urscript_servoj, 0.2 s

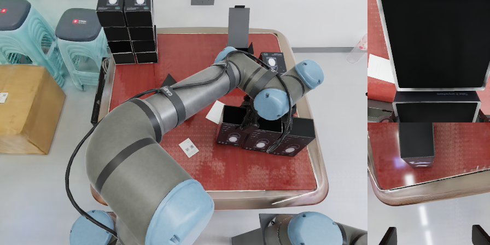R joints -106 -76 -105 -91 96 -97, 340 -505 300, 2 14 -99, 99 -16 0, 87. L joints -135 -113 -85 -85 109 51, 373 -141 163, 6 37 -93, -99 15 0, 74. Camera -49 54 928, 47 0 -88, 1 -100 0
servoj([-1.8521, -1.3279, -1.8289, -1.5826, 1.6790, -1.7011]) # right
rq_move(0) # right
servoj([-2.3596, -1.9682, -1.4915, -1.4898, 1.9069, 0.8985]) # left
rq_move(40) # left

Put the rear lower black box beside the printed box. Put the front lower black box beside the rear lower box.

rq_move(1) # right
servoj([-2.3599, -1.9696, -1.4927, -1.4899, 1.9058, 0.8983]) # left
rq_move(140) # left
